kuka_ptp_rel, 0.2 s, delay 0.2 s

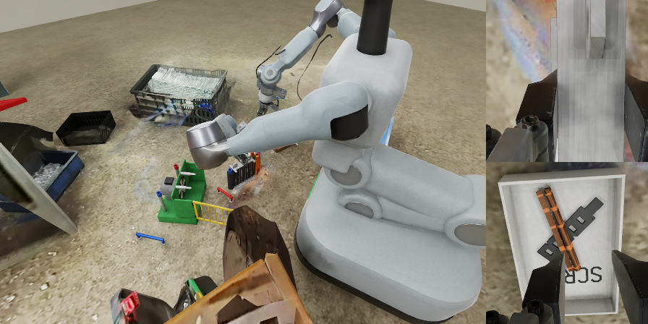R joints 31 37 -102 103 -46 26 -39, 432 -264 238, 17 2 -99, -11 99 0, 28. L joints -8 -61 79 -86 -21 23 47, 378 1 181, -14 -30 -94, -91 40 1, 29. Camera -36 773 1090, 34 -62 -71, -88 -48 0

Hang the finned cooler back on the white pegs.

R: GRIP(27.6)
L: PTP_REL {A1 0.02, A2 2.01, A3 -0.66, A4 -0.95, A5 -0.82, A6 1.02, A7 -1.01}
L: GRIP(0.0)
